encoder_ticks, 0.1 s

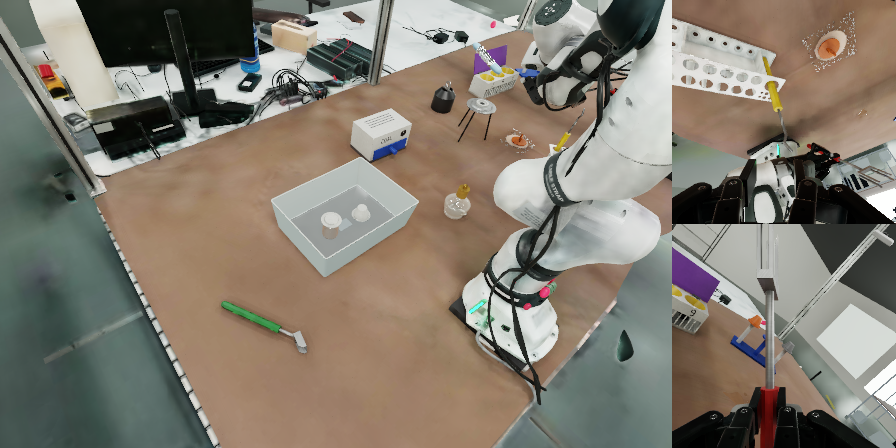R joints 51 10 34 -162 -53 85 133, 222 -432 185, 75 -66 -7, -45 -59 67, 17. L joints -75 -14 15 -143 -66 149 -62, 223 20 307, -16 -71 -69, 86 -44 25, 38. Camera -57 1133 788, 48 -45 -76, -62 -78 7
2623,2159,2440,204,1447,3014,3562,17,1197,1888,2213,415,1301,3749,1341,38

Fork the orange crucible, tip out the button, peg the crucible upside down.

2663,2161,2470,238,1462,2976,3595,0,1197,1888,2213,415,1301,3749,1341,38
